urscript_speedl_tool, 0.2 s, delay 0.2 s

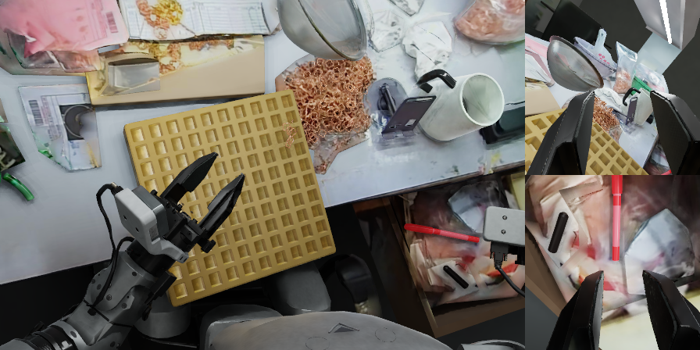R 611 666 -15, 6 100 -2, 18 1 98, 28. L 130 545 58, 62 -18 76, 56 -59 -59, 40. Camera 856, 31 95 10, 95 -31 0

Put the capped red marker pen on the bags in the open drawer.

halt
